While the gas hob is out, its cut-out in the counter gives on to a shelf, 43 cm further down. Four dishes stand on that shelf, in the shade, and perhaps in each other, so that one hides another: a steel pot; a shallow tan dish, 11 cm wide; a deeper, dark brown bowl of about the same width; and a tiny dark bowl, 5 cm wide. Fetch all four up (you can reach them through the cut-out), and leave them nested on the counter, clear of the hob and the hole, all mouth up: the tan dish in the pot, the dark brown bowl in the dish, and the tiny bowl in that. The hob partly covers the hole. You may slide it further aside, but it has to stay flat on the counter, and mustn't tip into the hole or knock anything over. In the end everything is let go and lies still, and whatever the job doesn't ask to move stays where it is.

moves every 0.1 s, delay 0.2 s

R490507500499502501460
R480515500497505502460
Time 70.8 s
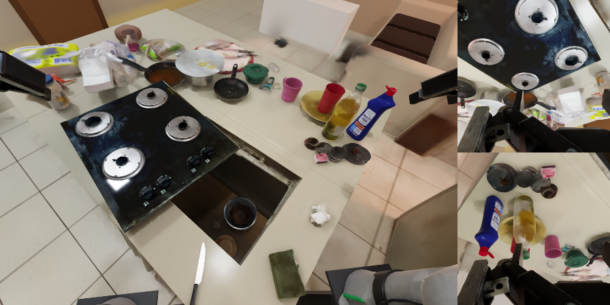C555 R611567331496588547400498495088e608524181 L416561317493586551401498490088e446524168

R468522501496507503460
R459527502495509504460
R455529504495510504460
R466521504496507503460
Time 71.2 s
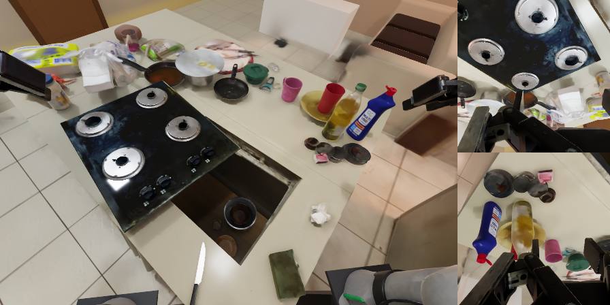C555 R605573330497589545400496500048e607523182 L416561317493586551401498490088e446524168

R467521504496507504467
R465522504495508505484
R459526504495510506492
R465521504495508504500
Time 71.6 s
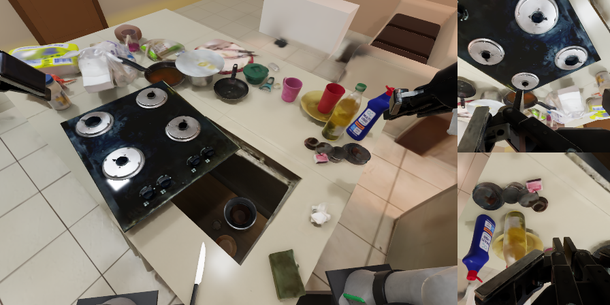C555 R596579331498591541400494507001e606520185 L416561317493586551401498490088e446524168

R464523504495508504500
R462524503495509505500
R457527503494510505500
R465522503495508504500
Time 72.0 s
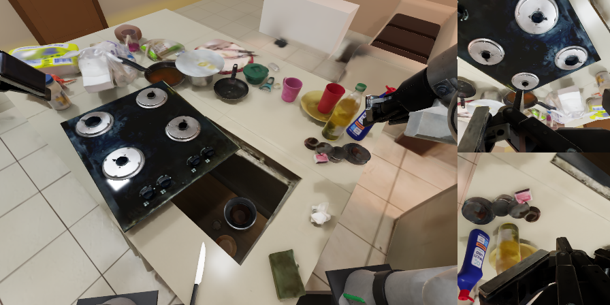C555 R587586331498593538401492515000e605516189 L416561317493586551401498490088e446524168

R464523503495508504500
R462523504495509505500
R456525504494510506500
R463520503495508505500
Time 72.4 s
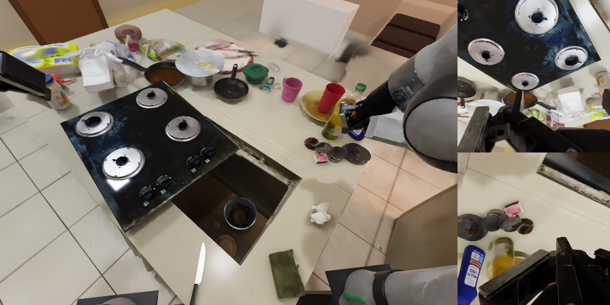C555 R578593332499594534403491523000e603512194 L416561317493586551401498490088e446524168

R461521504494508505500
R459522505494509505500
R454524505493510506500
R461520504494508505500
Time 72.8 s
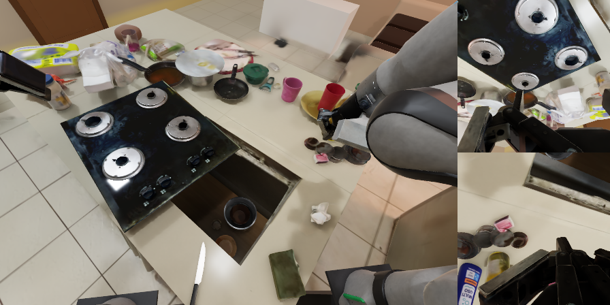C555 R568601332499595530406488532000e600507202 L416561317493586551401498490088e446524168

R460521504494508505500
R459523505494509506500
R455526505493510506500
R463521504494508505500
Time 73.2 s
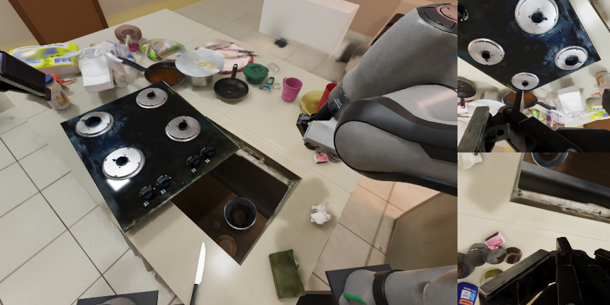C555 R558607332497597526409487540000e598502212 L416561317493586551401498490088e446524168

R462522505494509505500
R461523506494510505500
R457526506493511505500
R464521506494509505500
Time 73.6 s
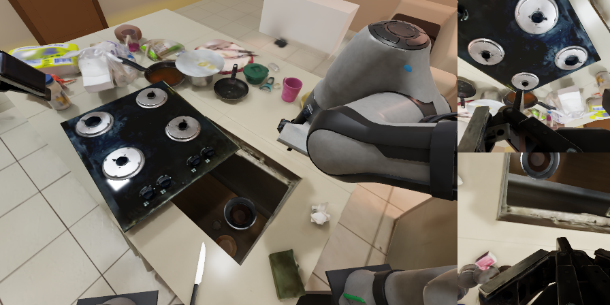C555 R549614332496597522412486546000e595500220 L416561317493586551401498490088e446524168

R463523507494509505500
R462524508494509505500
R458528507494510504500
R467522507495508503500
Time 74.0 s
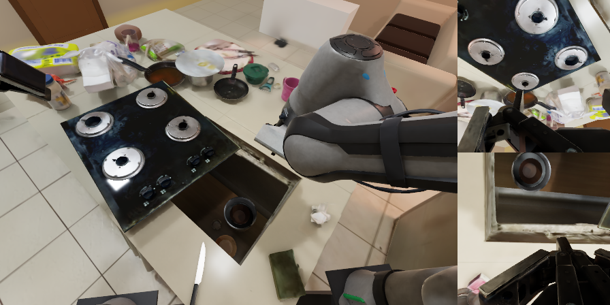C555 R538621332494598517418485555000e591498233 L416561317493586551401498490088e446524168

R467525508495507503500
R467528510495507503500
R465531511496507503500
R463536512495506504500
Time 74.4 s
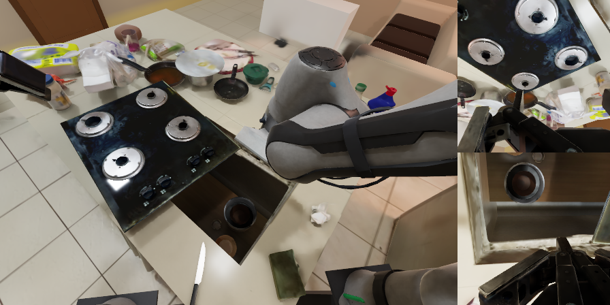C555 R530628333493599514422486561000e590498247 L416561317493586551401498490088e446524168

R463539513495505504500
R466537513495505504500
R470537514496504503500
R474534513497503503500
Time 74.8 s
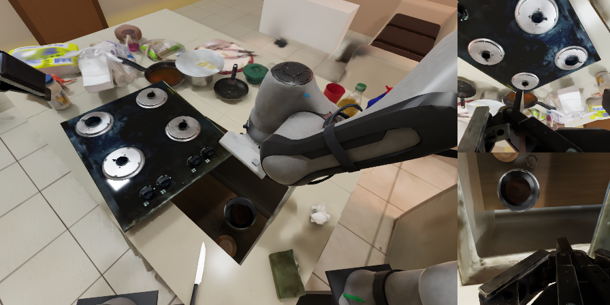C555 R521638336492599512426486565000e590501264 L416561317493586551401498490088e446524168

R477529511498502502500
R480524509
R483517507
R486513507
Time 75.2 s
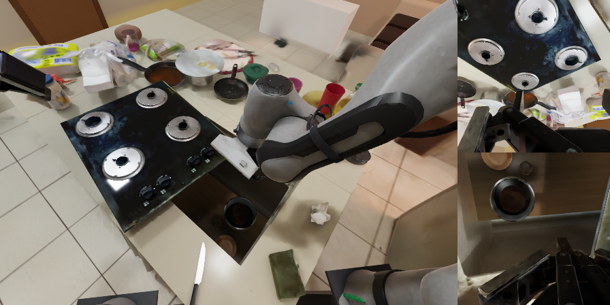C555 R516648339490599509427486567000e589506278 L416561317493586551401498490088e446524168

R488510507
R490509507
R491510507
R491510506
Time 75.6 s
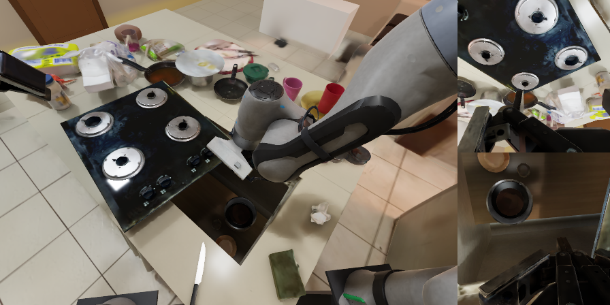C555 R514651340490599509427486567000e588509283 L416561317493586551401498490088e446524168

R491511506
R491509505
R492507505
R493504504
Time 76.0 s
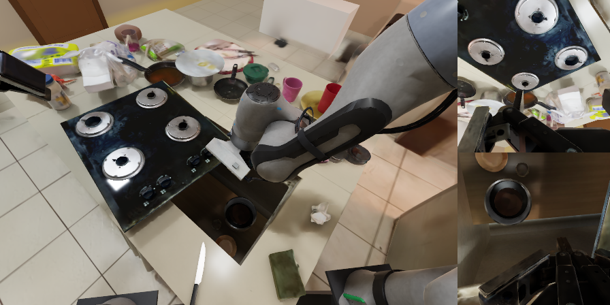C555 R513654341490599509427486567000e587510285 L416561317493586551401498490088e446524168

R494502504
R494501503
R495501503
R495502502
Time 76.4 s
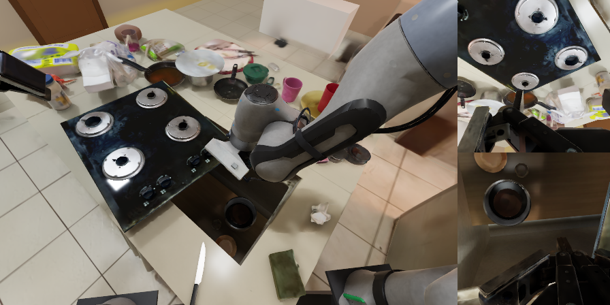C555 R513655341490599509427486567000e586511286 L416561317493586551401498490088e446524168

R497502501
R498502501
hold
hold
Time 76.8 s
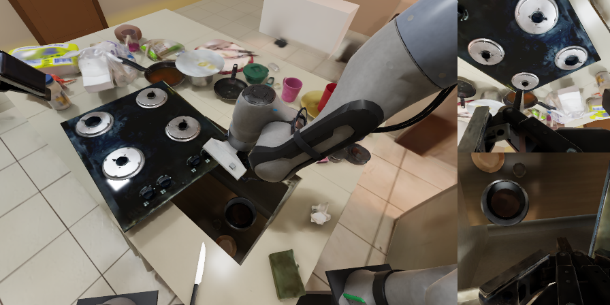C555 R511655342490599510428486568000e585512286 L416561317493586551401498490088e446524168

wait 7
R499499505
R498499510
R497499512
R497501512
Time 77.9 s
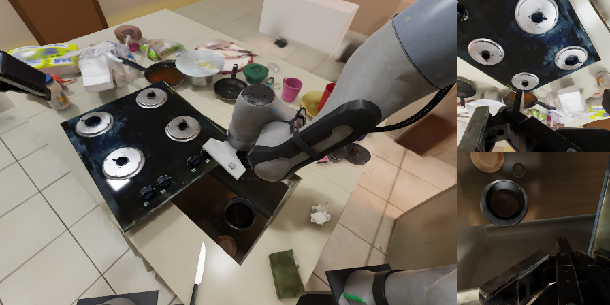C555 R511655343489599510428485568000e585512287 L416561317493586551401498490088e446524168

R498502511
R498503509
R498503509
R498503509
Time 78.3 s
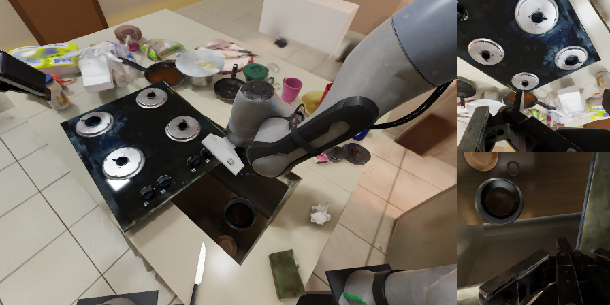C555 R510654346489599511429484568000e585513288 L416561317493586551401498490088e446524168

R497502512
R495501514499497500500
R493500518499496500500
R491499521500496500500
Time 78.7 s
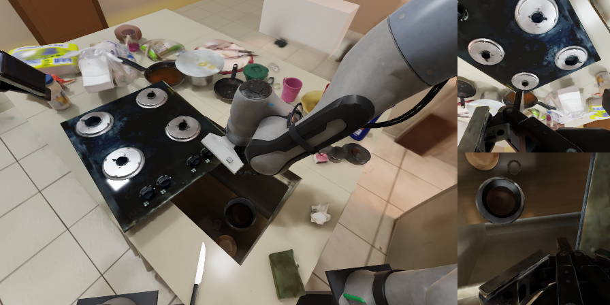C555 R510655346490599510429486569000e585514289 L416561317493586551401498490088e446524168

R489497527500496501500
R486496532501496502500
R482494538501495503500
R479493543501495504500
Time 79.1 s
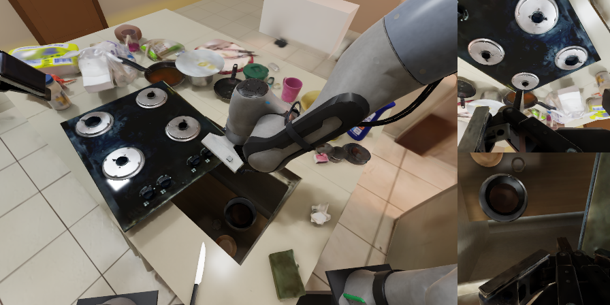C555 R511657348493599508427490568000e585515291 L416561317493586551401498490088e446524168

R477493547501495504500
R475492549501495505500
R475492548501495505500
R475492546501496505500
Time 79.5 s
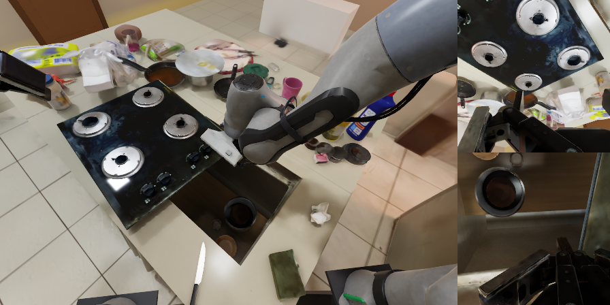C555 R510657355494600508425490565000e584518294 L416561317493586551401498490088e446524168

R477492539501497505500
R478492534501497505500
R479491530501496505500
R479491528501496505500
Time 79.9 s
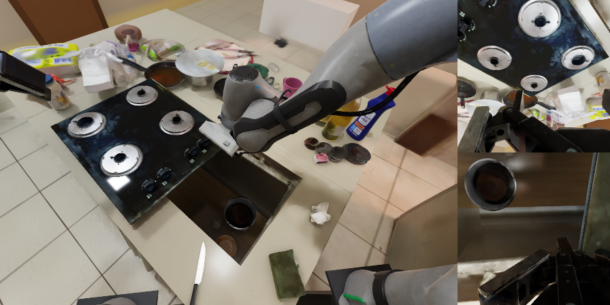C555 R508657362494599508423490564000e584522298 L416561317493586551401498490088e446524168

R479491527501497505500
R479491526501497505500
R479491526500497505500
R479491526500497505500
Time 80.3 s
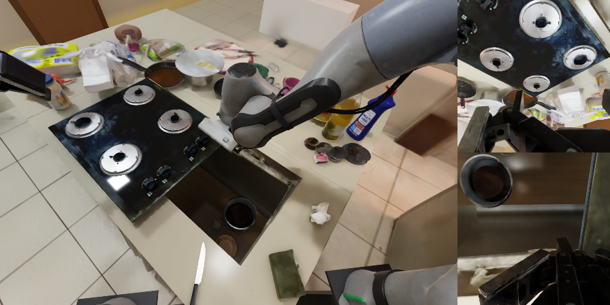C555 R507657366494599508423490562000e584523300 L416561317493586551401498490088e446524168

R479491523500497505500
R480491520501498506500
R480491517501498506500
R481491515501498506500
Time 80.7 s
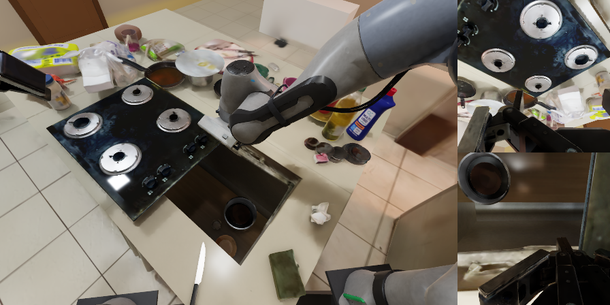C555 R507657368494600508422491562000e584525301 L416561317493586551401498490088e446524168

R481491515501498506500
R481491515501498506500
R481491515501498506500
R481491515501498506500
R481491515501498506500
R481491515501498506500
R481491515501498506500
R481491515501498506500
R481491515501498506500
R500500500500500500500
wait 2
R499498499
R499497499
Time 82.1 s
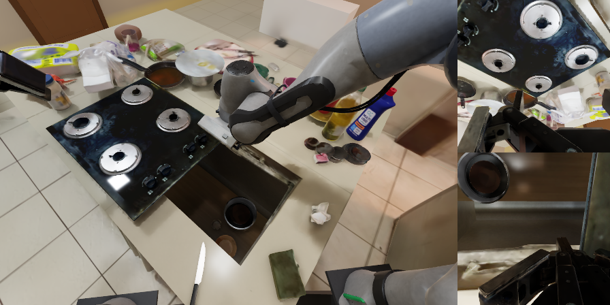C555 R507658369494599508422491562000e583525301 L416561317493586551401498490088e446524168

R499497499e504499501
R499497499e504499501
R506496488499502500500
R513495477499503500500
R521495464498504500500
R529494454498505499500
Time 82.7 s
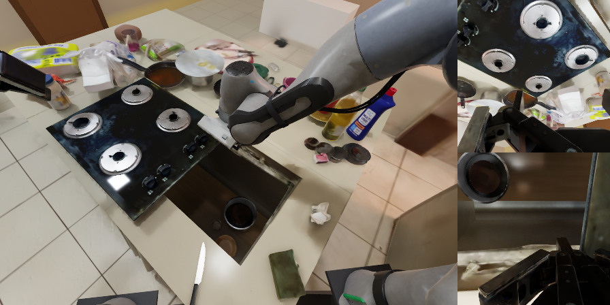C555 R507658368495599508422490562000e583525300 L416561317493586551401498490088e446524168

R534493449498505499500
R530492458499504499500
R528500459498506499522
R526509459498508498522
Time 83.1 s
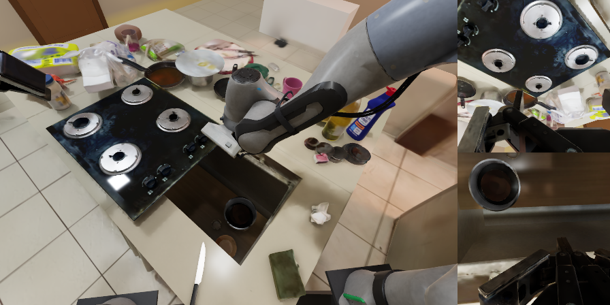C555 R513658357495600506425492566000e585520296 L416561317493586551401498490088e446524168

R525518456497510498522
R520516464498508498509
R516522470498508498500
R512528475498508498500
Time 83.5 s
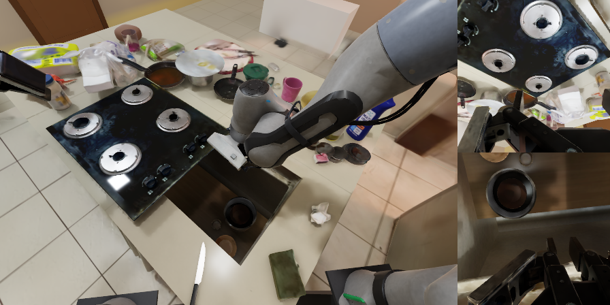C555 R517662348496600504430495572022e585517293 L416561317493586551401498490088e446524168

R510536476497509498500
R506533480498507498500
R504540481497507498500e482519513
R503545481497508498500
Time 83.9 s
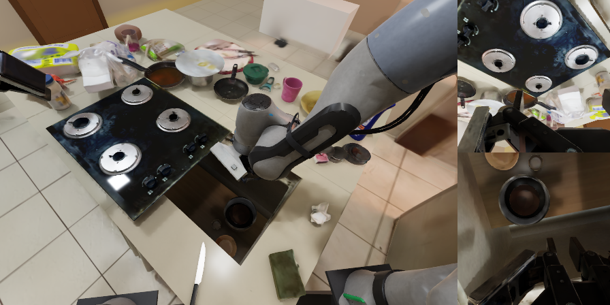C555 R520669341498600501438498578022e583518294 L416561317493586551401498490088e446524168

R503549480496510498500
R501542484497508499500
R500543486497509499500
R500545488497510498500
